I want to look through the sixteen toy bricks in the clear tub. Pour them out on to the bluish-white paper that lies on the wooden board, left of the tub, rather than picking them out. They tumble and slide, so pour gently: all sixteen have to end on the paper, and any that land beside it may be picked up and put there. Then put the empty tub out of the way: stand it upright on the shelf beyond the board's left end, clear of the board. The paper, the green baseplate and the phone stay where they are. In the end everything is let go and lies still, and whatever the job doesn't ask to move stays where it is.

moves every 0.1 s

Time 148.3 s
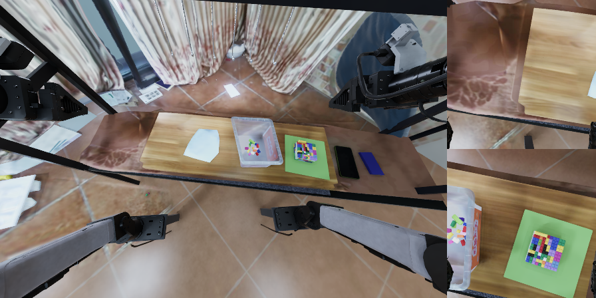C566 R588565314495588548600500510094 L413563302498586550600500503094

L513500499501504500460
L526499498501508499460
L539499496502512499467
L545497494503514499487
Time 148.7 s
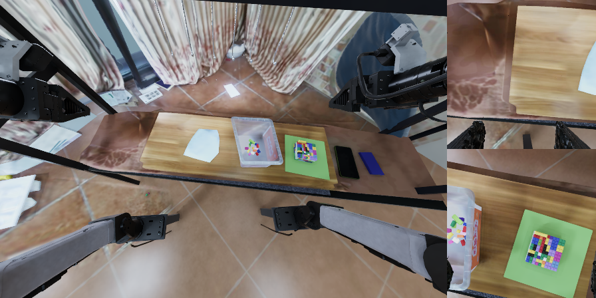C566 R588565314495588548600500510094 L421564302504587549600499493047

L546496492504514499493
L531495494504509499500
L530496496504508499500
L532497497505509499500
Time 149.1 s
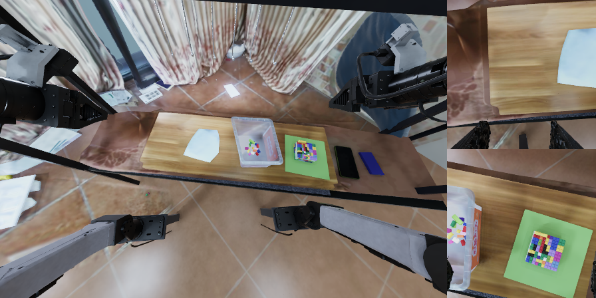C566 R588565314495588548600500510094 L432564300511586549598498481043

L543497496505513498500
L530495497505509498500
L529494499506509498500
L533495499506510498500
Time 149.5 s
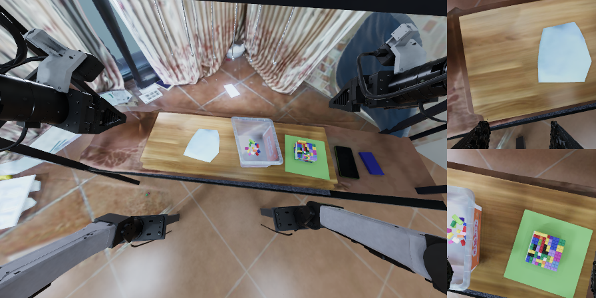C566 R588565314495588548600500510094 L445565299520586548594497466043

L542496497506514498500
L544496497507515497500
L543497498507514497500
L540497499507513497500
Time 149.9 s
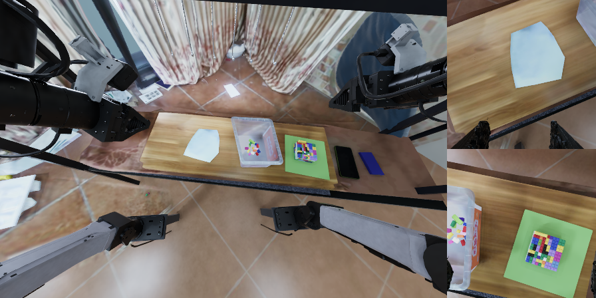C566 R588565314495588548600500510094 L459566296530584545586497449043

L541497499507515497500
L542498500507515497500
L539500501506515497500
L543503501505517497500
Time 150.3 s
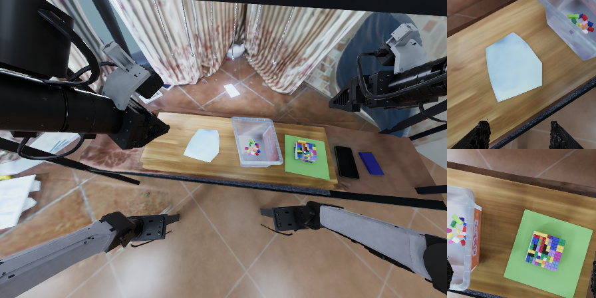C566 R588565314495588548600500510094 L470566295538581544577498436043

L545505502505519497500
L542504501505518497500
L545504499505520496500
L548504497505522496500
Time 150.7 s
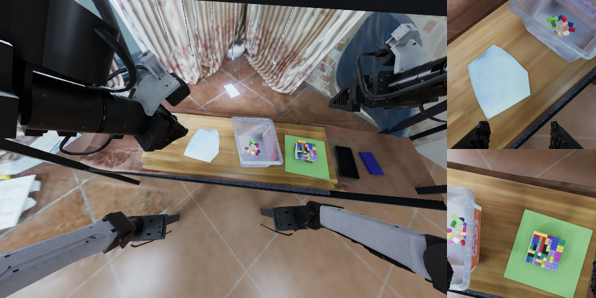C566 R588565314495588548600500510094 L481568294545580539566500425043

L542503497504519496500
L544506496504521496500
L546506496505523495500
L539505496504520495500
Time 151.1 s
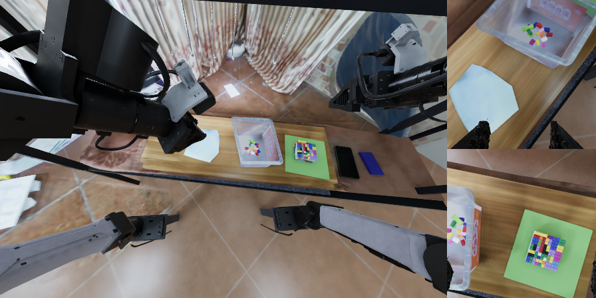C566 R588565314495588548600500510094 L493571294552579532551501414043

L542507494504522495500
L543507493504524495500
L537505493504521495500
L536506493504521495500
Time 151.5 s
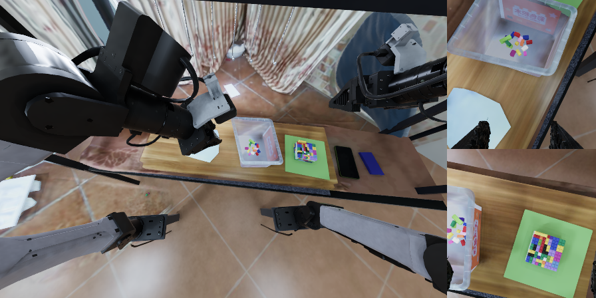C566 R588565314495588548600500510094 L501574293558578524537502407043

L534504493504521495500
L534505492504521495500
L528503493503517495500
L525500494503515495500
